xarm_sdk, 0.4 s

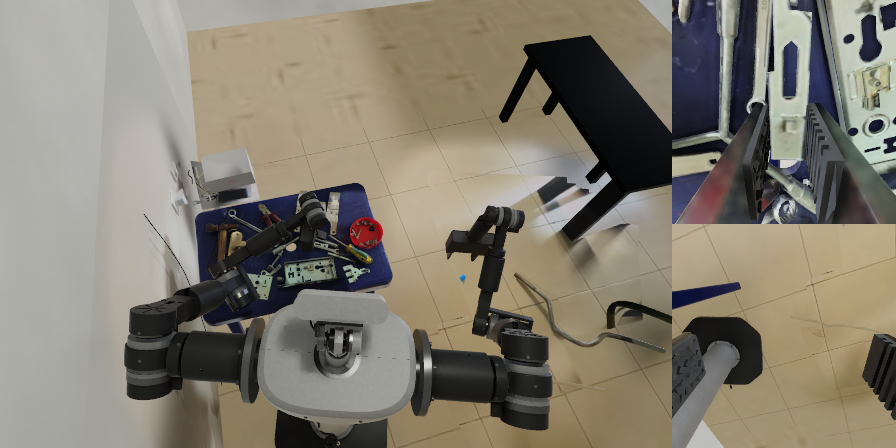R 482 -416 81, -1 3 -100, 1 -100 -3, 80. L 500 121 72, 0 0 -100, -100 9 0, 18. Camera -171 3 1401, 49 2 -87, 7 -100 2
right.set_servo_cartesian([482.3, -416.2, 81.0, -178.5, 0.4, 0.3])
right.set_gripper_position(850)
left.set_servo_cartesian([499.5, 120.6, 72.2, -179.8, 0.2, -95.2])
left.set_gripper_position(186)

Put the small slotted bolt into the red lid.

right.set_servo_cartesian([484.3, -418.1, 82.0, -178.6, 0.4, 0.3])
left.set_servo_cartesian([511.8, 97.4, 67.6, -178.3, -1.0, -98.5])
left.set_gripper_position(128)
